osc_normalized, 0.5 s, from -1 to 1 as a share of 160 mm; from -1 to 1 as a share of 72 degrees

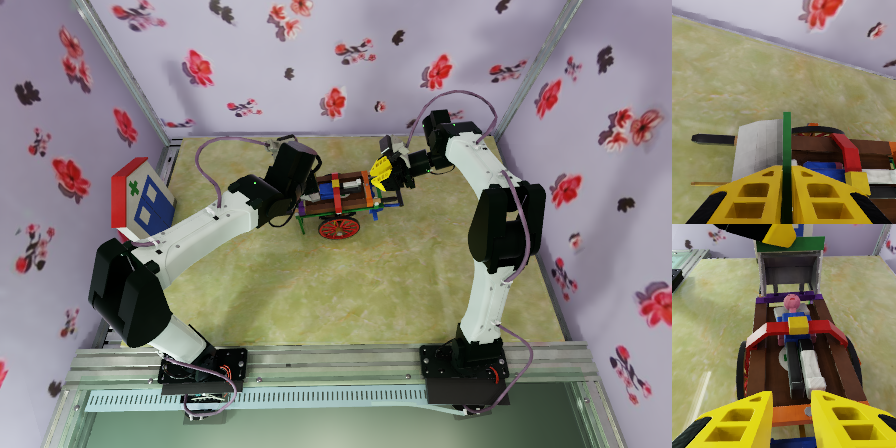R 405 -109 201, -2 90 -43, 100 3 0, 22. L 398 75 224, 79 -9 -61, 9 -96 26, 5. Camera -106 -5 847, 50 -1 -86, -1 -100 0

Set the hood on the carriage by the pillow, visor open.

[0.000, 0.000, 0.000, 0.000, 0.000, 0.000, 0.53, -0.002, -0.002, -0.004, -0.003, -0.003, -0.002, 1.00]
